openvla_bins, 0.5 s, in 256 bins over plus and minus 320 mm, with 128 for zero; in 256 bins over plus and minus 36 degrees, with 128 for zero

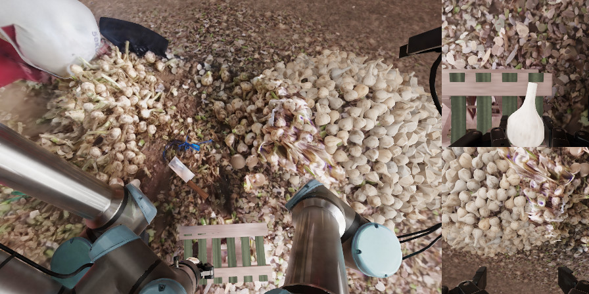R 400 -188 405, 0 -17 99, -100 5 1, 88. L -84 349 601, 3 33 94, -100 5 1, 45. Camera 893, -2 -33 -94

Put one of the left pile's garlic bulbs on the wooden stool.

128 128 128 128 128 128 255 128 128 128 128 128 128 13
